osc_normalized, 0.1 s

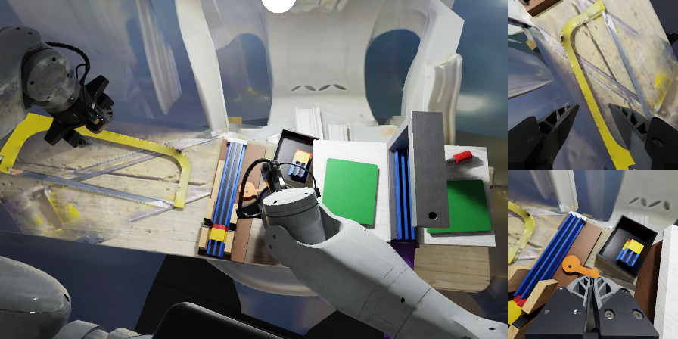R 317 74 47, 36 25 -90, 58 -82 0, 0. L 315 432 76, 1 -12 -99, -96 28 -4, 48. Camera 88 22 992, 27 10 -96, 35 -94 0

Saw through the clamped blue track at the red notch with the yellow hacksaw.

[0.054, 0.028, 0.000, 0.000, 0.000, 0.000, 1.00, -0.009, 0.098, -0.005, -0.011, 0.003, 0.108, -0.23]
